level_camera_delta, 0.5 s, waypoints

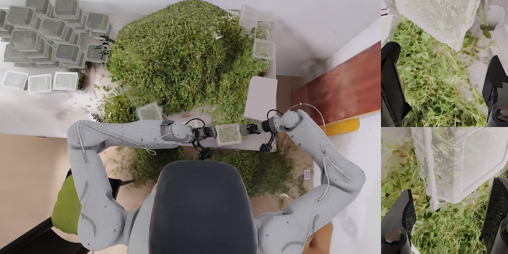R 270 1053 180, -71 70 -8, -70 -71 -9, 55. L 87 1004 155, 67 73 10, -69 67 -28, 58. Camera 1135, -1 98 19, 100 1 0

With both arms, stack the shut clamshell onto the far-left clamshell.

R495504500500499500501 L535553506514518498499
